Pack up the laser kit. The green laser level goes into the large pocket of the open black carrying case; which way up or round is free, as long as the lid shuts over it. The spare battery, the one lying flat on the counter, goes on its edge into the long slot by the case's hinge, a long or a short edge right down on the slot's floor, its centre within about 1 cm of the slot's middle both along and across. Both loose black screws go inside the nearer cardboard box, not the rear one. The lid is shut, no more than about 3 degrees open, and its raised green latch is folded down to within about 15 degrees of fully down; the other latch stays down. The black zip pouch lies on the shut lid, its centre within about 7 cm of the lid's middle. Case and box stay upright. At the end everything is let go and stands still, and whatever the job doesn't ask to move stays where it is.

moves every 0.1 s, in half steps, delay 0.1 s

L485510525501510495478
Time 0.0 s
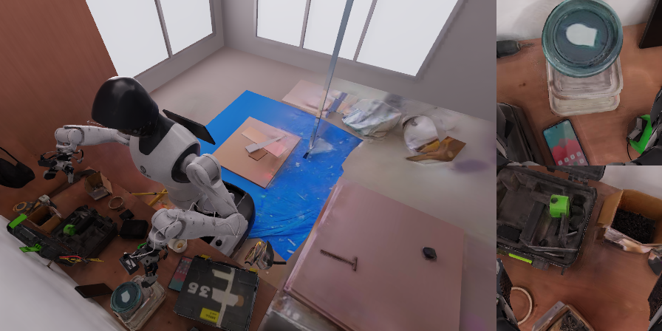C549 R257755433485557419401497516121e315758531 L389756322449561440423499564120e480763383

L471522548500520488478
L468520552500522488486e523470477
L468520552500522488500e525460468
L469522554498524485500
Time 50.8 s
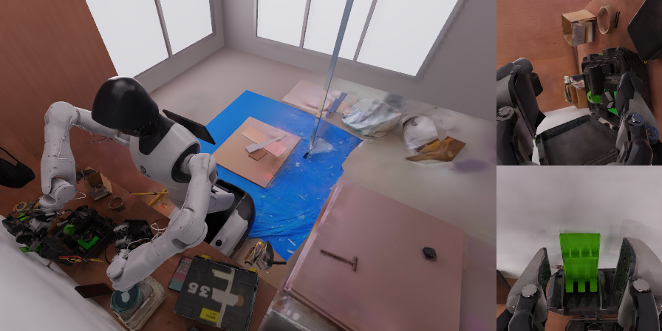C549 R279740344457547423413500548057e299667459 L360762375464535587521593471065e447703349

R498502489
R500500493
R504500495
R504498495
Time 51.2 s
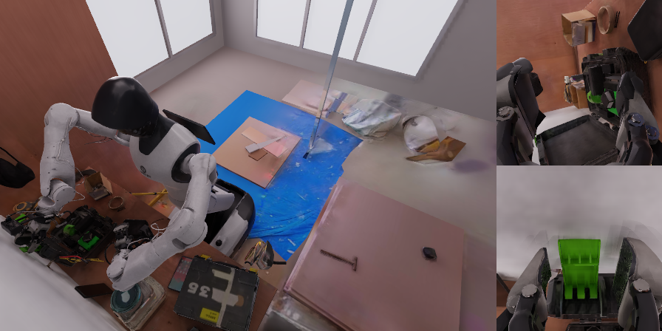C549 R278740343457547423413500548057e299668458 L360762375464535587521593471065e447703349

R502498496
hold
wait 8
R502498499500500500468
R502498499500500500468
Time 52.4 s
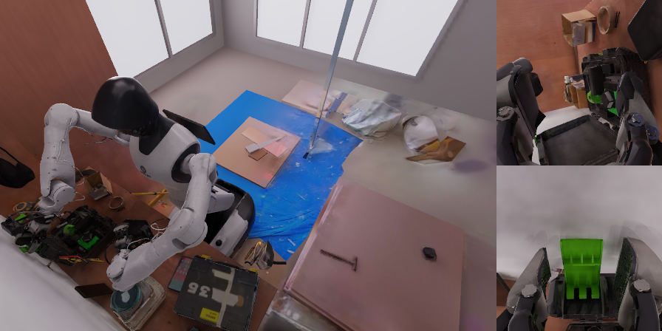C549 R279741342457547423413500548047e299668458 L360762375464535587521593471065e447703349

R501496497500500500478
R499496498500500500493
R499496498498500501493
R499496498498500501493
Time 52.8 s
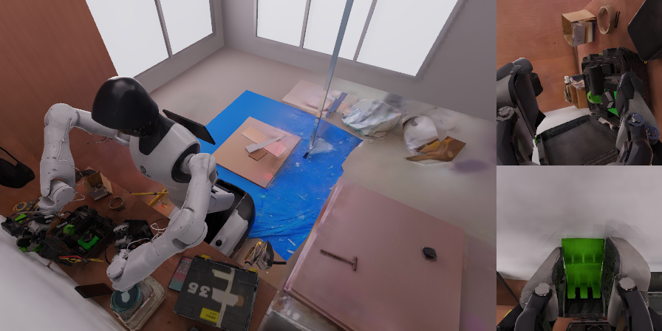C549 R279741342457548423412500548032e299668458 L360762375464535587521593471065e447703349

R501494502493500504490
R502492503485500507490
R503490505478500511490
R504490507475500513490
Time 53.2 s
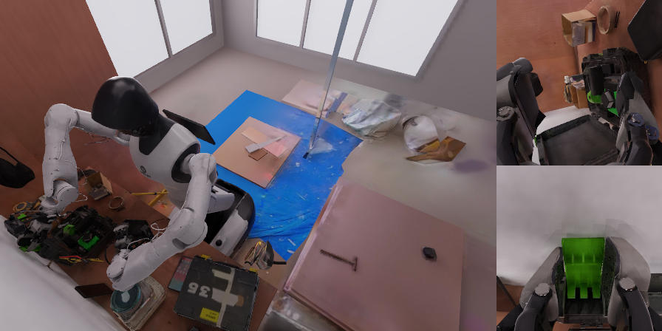C549 R279740343455539419412499548032e297670458 L360762375464535587521593471065e447703349

R504492507482500509490
R504492507482500509490
R504490507478500511490
R503492505485500507490
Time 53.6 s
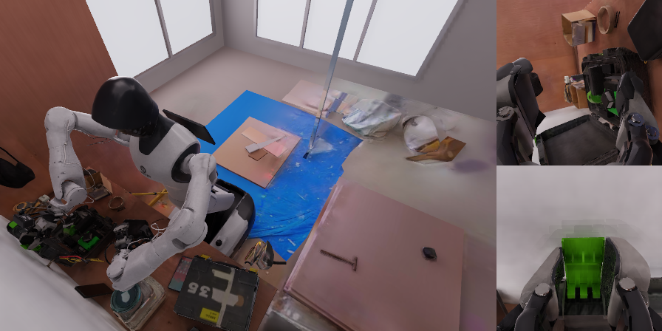C549 R280739344453523415413500549032e294674458 L360762375464535587521593471065e447703349

R503494505488500507490
R503492505485500509490
R502494503490500506490
R501496502
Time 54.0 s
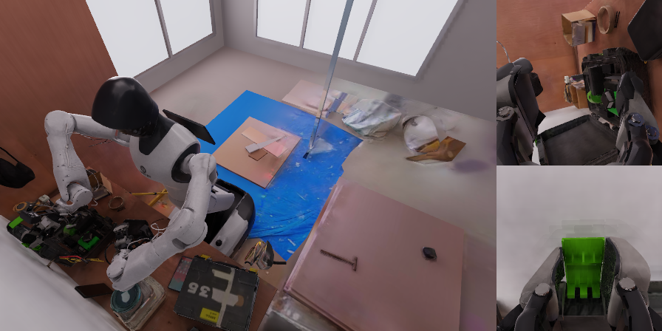C549 R280738345452514413413500549032e292677457 L360762375464535587521593471065e447703349

R500496500
R500496500
R500496500
R500496500
R500496500
R500496500
R500496500
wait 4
R500496500498500501520
R500496500498500501520
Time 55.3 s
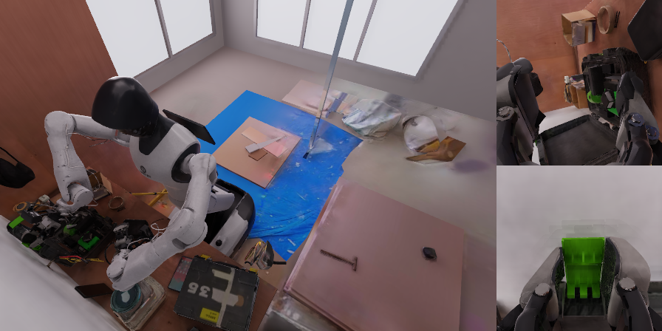C549 R281737345452512413413499548036e292677457 L360762375464535587521593471065e447703349

R500504500501500497514
R499510503
R499510503
R499512503
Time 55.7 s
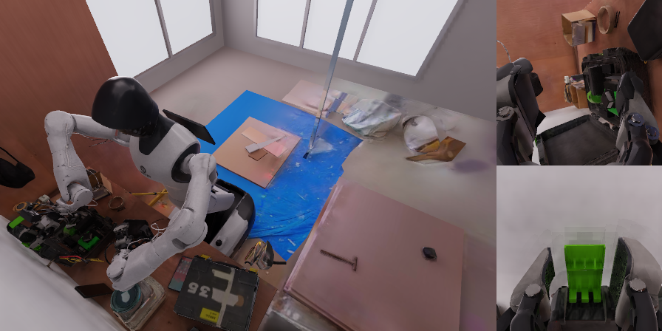C549 R281736345452512413412500548050e293676458 L360762375464535587521593471065e447703349

R499512503
R496514498512500493500
R494516494523500488500
R494506494520500490500
R494506494520500490500
R494514494523500488500
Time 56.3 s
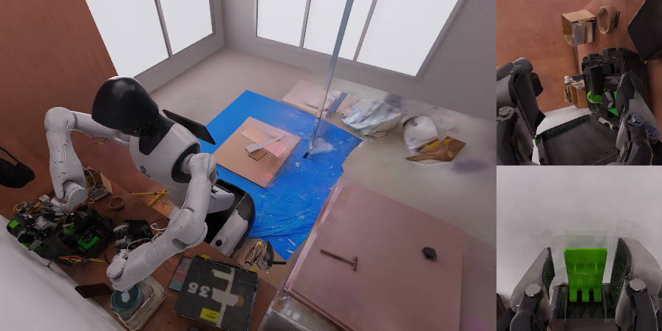C549 R280738344454528416412500548050e295672459 L360762375464535587521593471065e447703349

R494510494521502488500
R495508499512502493500
R498506501
R501510502
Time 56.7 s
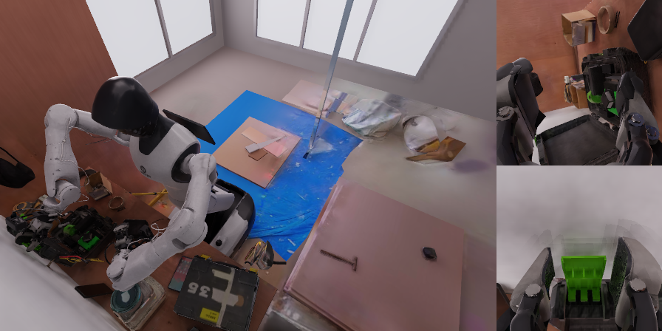C549 R279738343455536418412500548050e297670459 L360762375464535587521593471065e447703349

R501512502
R501512502
R502512503
R502512503
R499512503
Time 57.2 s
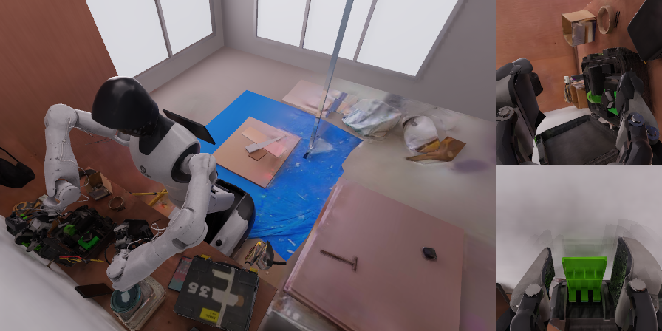C549 R279738342455537418412500548050e297670459 L360762375464535587521593471065e447703349

R499512503
R499510503
R499510503
R501508502
R501508502
R499508503
R499508503
R499508503
R499508503
R499508503502500499468
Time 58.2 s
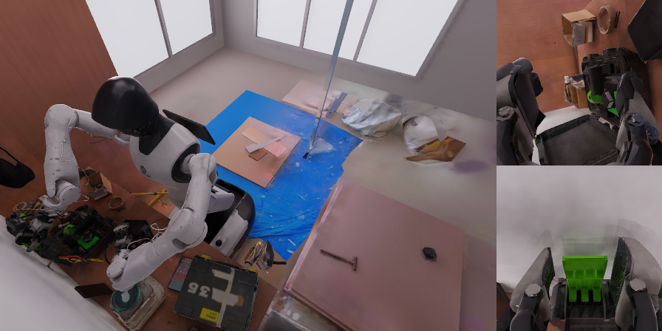C549 R279738342455537419412500548050e297670459 L360762375464535587521593471065e447703349

R499508503502500499468
R501506502502500499479
R501506502500500500483
R501506502500500500483
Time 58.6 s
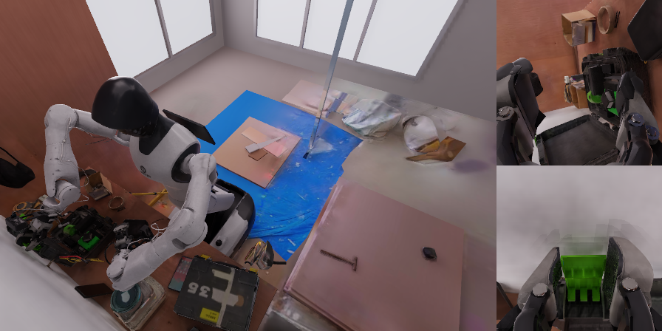C549 R279738343455537419412500548037e297670459 L360762375464535587521593471065e447703349

R501506502502500499483
R501506502
R501506502
R501506502
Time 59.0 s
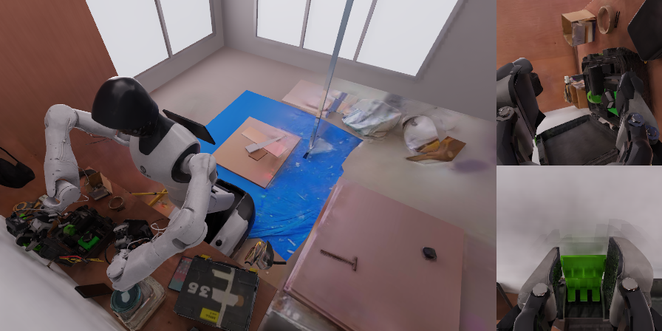C549 R279738343455537419412500548037e297669459 L360762375464535587521593471065e447703349

R501506502
R501506502
R501504502
R501504502
R501504502
R501504502
R501504502
R501504502
R501504502
R501504502
R513504522512500493490
R525504546523500488490
R534506561528500485490
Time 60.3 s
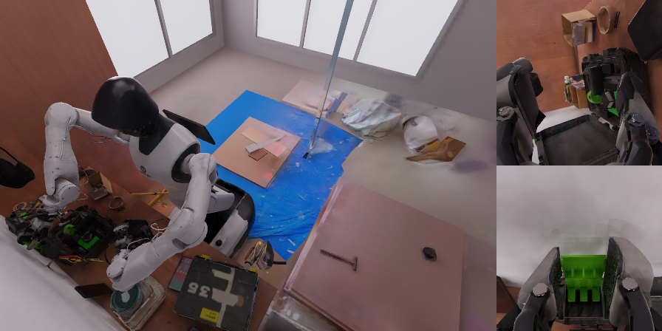C549 R280738345456543421412500548037e298668461 L360762375464535587521593471065e447703349

R536508567527500484490
R528508551521500488490
R527506549517500490490
R533510559519500489490
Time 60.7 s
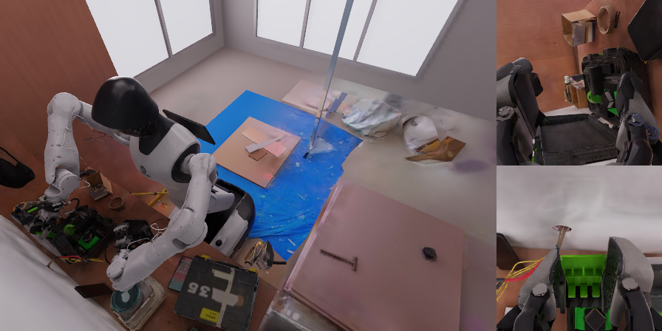C549 R286739356461559430413500548037e301661469 L360762375464535587521593471065e447703349

R532510558517500490490e500492539
R533514559517498490490e498494536
R535518563519498489490
R532518558517500490490
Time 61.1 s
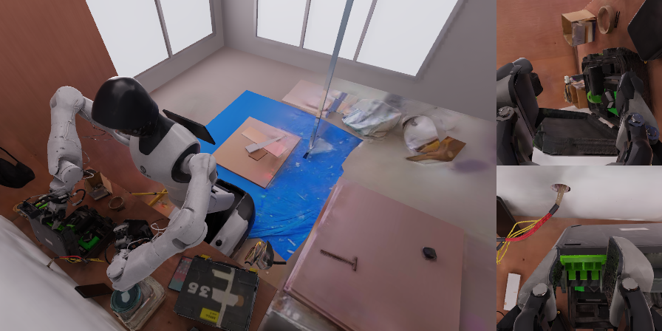C549 R293741370466572439412500548037e302659477 L360762375464535587521593471065e447703349

R532524558517500490490
R534528561517500490490
R533528555515500491490
R532534553515498491490
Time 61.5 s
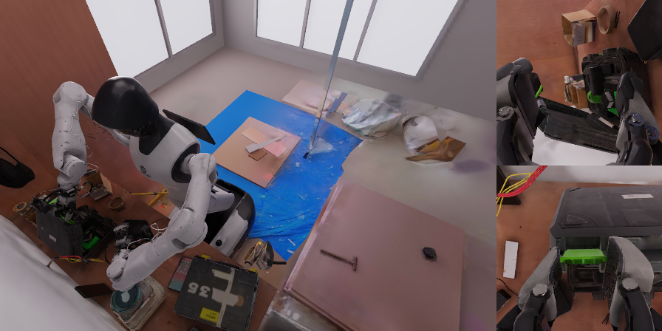C549 R299745379470579446413499549037e304657481 L360762375464535587521593471065e447703349

R534540557517498490490
R532538553515500491490
R532544553515500491490
R528544551514498492490
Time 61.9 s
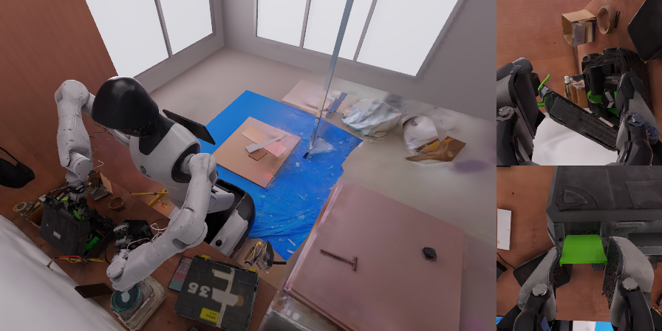C549 R305752392475587457413499548037e304657484 L360762375464535587521593471065e447703349

R524538544511498491490
R520538537508500493490
R520542537509502495490e502498492
R518540534509500495490e506496487
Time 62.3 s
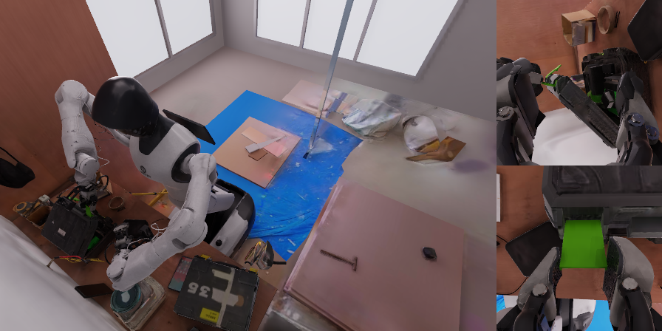C549 R311762402481592465413500548037e303658484 L360762375464535587521593471065e447703349

R515542528508498498490
R516548530508500498490
R513542525507500496490
R511544522505500497490
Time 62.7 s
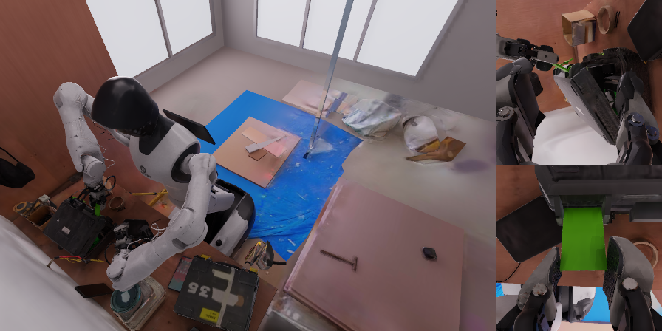C549 R315772409484595472412500548037e302659480 L360762375464535587521593471065e447703349

R512552523505500497490
R510550520
R507544515503500498490
R503538510e494512466
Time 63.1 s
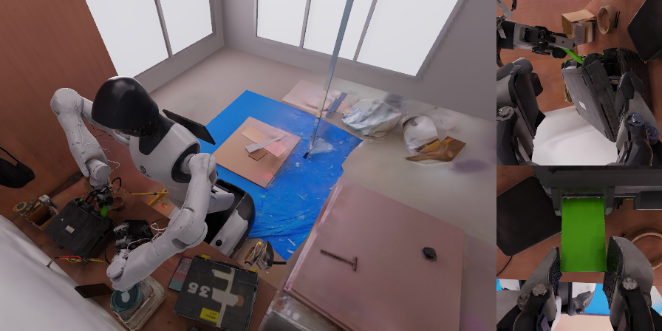C549 R317781413486596475412500548037e299662476 L360762375464535587521593471065e447703349

R502536508502500499490e497512467
R500532504
R499526503501500502490
R499516498
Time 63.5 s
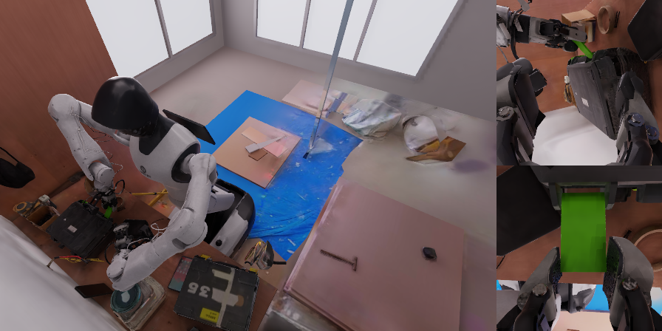C549 R319788416488597477412500548037e297665470 L360762375464535587521593471065e447703349

R498512497
R498512497
R498512497
R497508495
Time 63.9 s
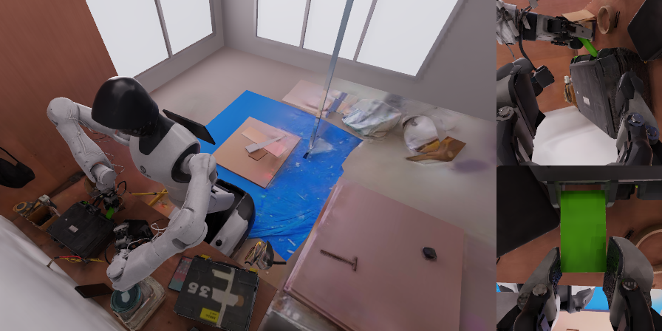C549 R319792417488597478412500548037e296667467 L360762375464535587521593471065e447703349

R497506495
R498506497
R498508497
R499508498500500500490
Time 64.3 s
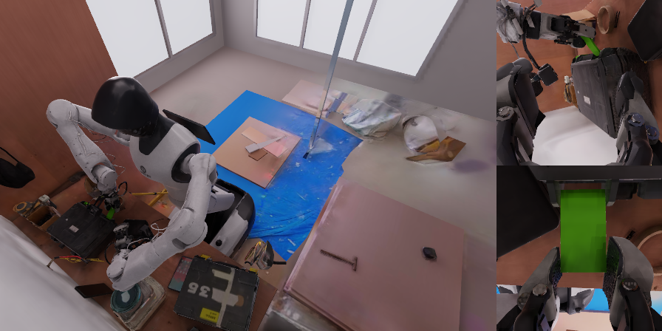C549 R320793417487597478412499548037e296668466 L360762375464535587521593471065e447703349

R498504497
R496500493
R496498493
R496498493
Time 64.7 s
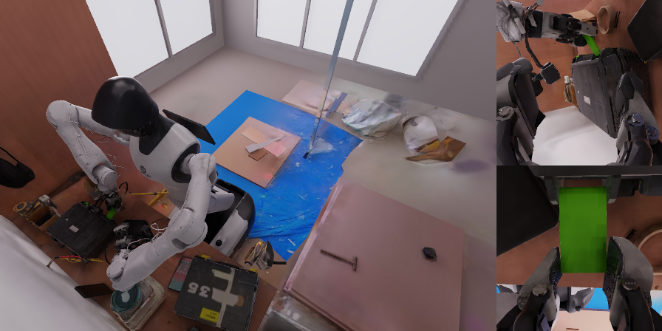C549 R320794418488597479412500548037e296668465 L360762375464535587521593471065e447703349

R496498493
R495498491
R495498491
R496498493
R496498493
R496498493
R496498493
R496498493
R496498493
R494496490498500501514
R492494486498500501508
R478482464497500502505
R469470444
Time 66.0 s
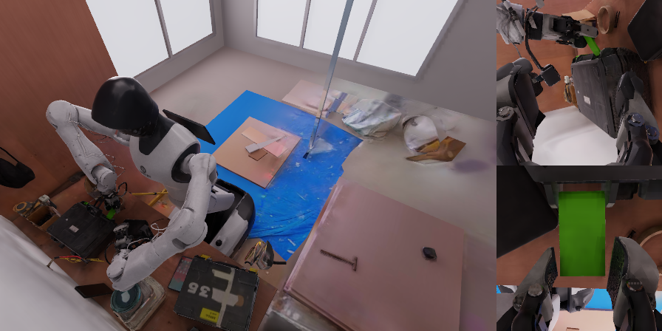C549 R318793416488597480412500548045e296668465 L360762375464535587521593471065e447703349

R477474453
R486482469498500501500
R490484476502498499500
R508486467
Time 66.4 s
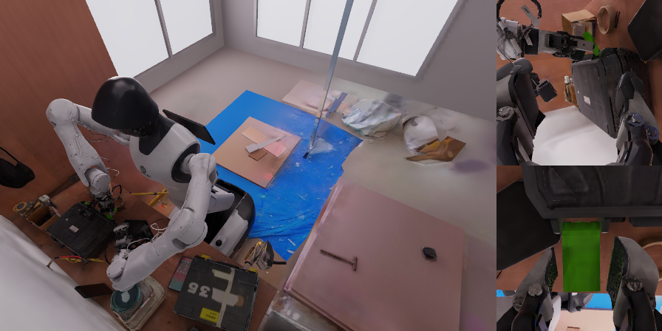C549 R315790410489597480412500548045e298666464 L360762375464535587521593471065e447703349

R533492469
R536508494
R524518516
R521530534
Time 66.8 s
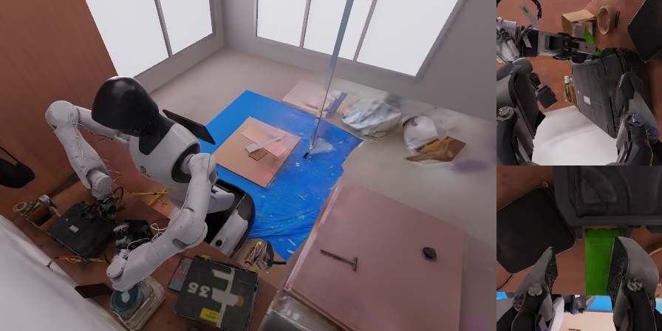C549 R320791408488597479412499547045e298668460 L360762375464535587521593471065e447703349

R522534536
R519540531
R512542521
R508546514
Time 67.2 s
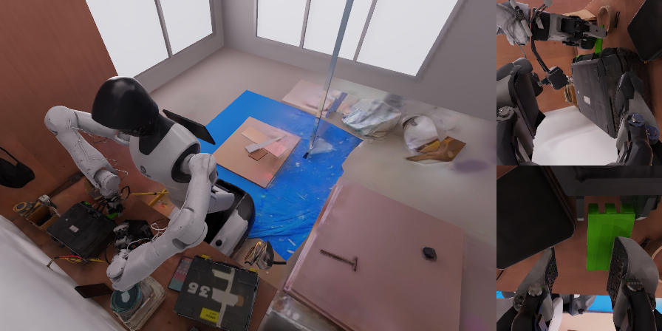C549 R323799414488597479412500548045e296672457 L360762375464535587521593471065e447703349

R505542509
R502530503
R497522495
R496520489
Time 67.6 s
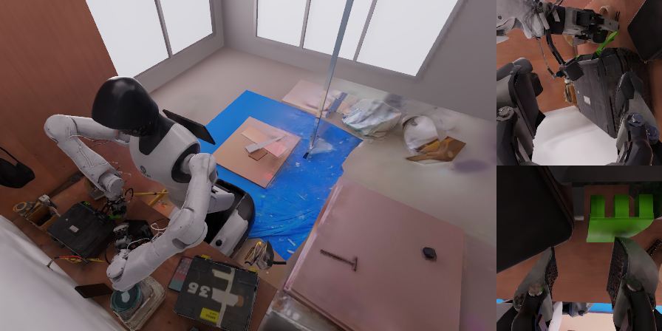C549 R324805415489597480412500548045e295678452 L360762375464535587521593471065e447703349

R493518488
R495510491
R494506490
R493504485
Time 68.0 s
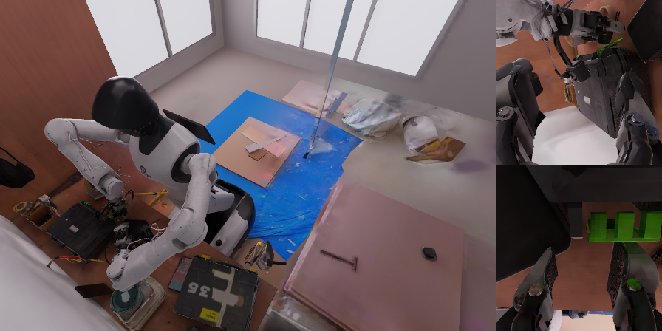C549 R324808414488597480412500548045e294680450 L360762375464535587521593471065e447703349

R493506485
R495504487
R496504489
R495504487
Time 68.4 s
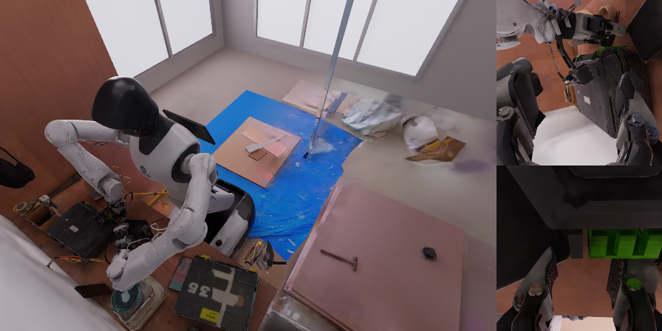C549 R323810413488597480412500548045e294681449 L360762375464535587521593471065e447703349

R495502487
R495500487
R495498487
R495496487
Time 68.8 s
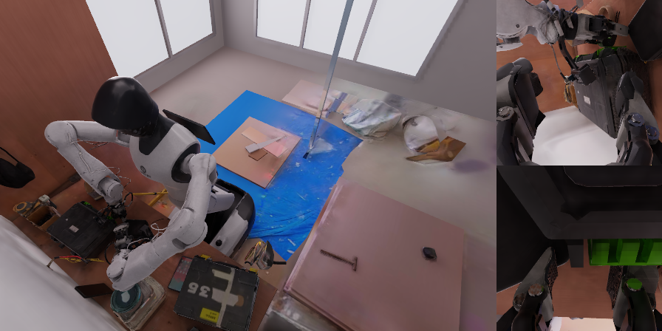C549 R323811413489597481412499548045e295681449 L360762375464535587521593471065e447703349

R495496487
R495496487
R495496487
R495496487
R496496489
R496496489
R496496489
R496496489
R496496489
R496496489
R505484504498498501540
R514472520499494503540
R530462522508482505540
R542460519514472503540
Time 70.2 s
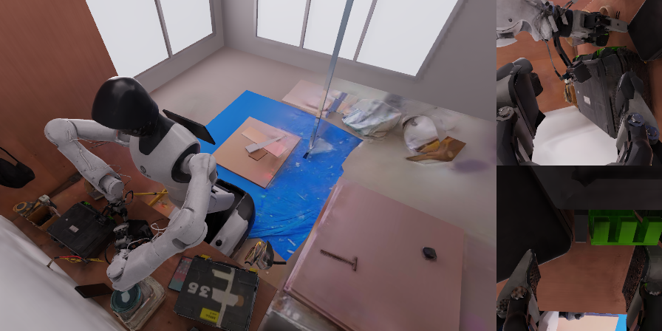C549 R325806416488598482410497543087e297677449 L360762375464535587521593471065e447703349

R546460503512464504533
R548462499511464503519
R548466494510464501506
R545470494507464500500
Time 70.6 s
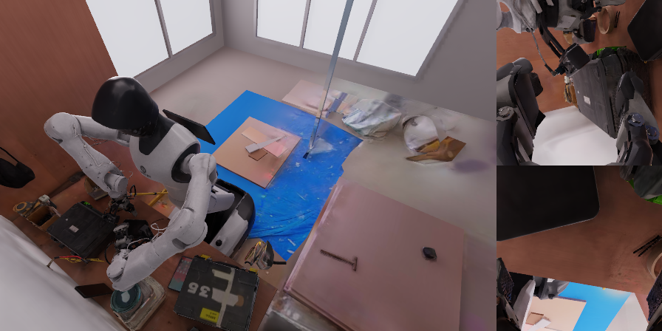C549 R335799416490599488402493518120e305670447 L360762375464535587521593471065e447703349

R538478493506464499500
R535484496506462499500
R527488495506464499500
R525492495505464497500
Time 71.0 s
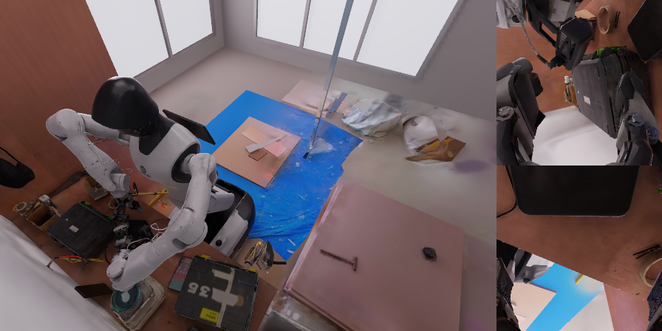C549 R342796415495599490401494490120e311666446 L360762375464535587521593471065e447703349

R517496494503464498500
R515498498503464498500
R511500498503464498500
R507502496503464498500e501502497
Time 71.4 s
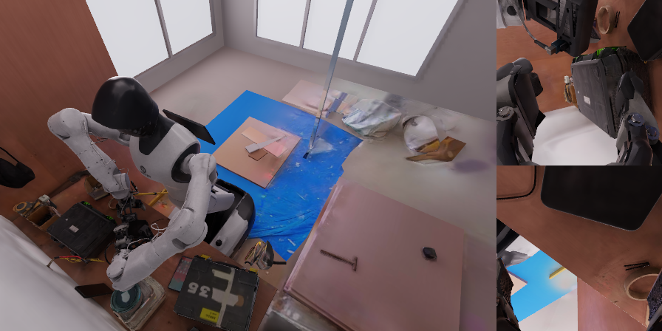C549 R346795413500600491407497463120e315664444 L360762375464535587521593471065e447703349

R502504496502466496500e496506498
R503506498503466493500
R498508497502466496500
R495508496501466497500
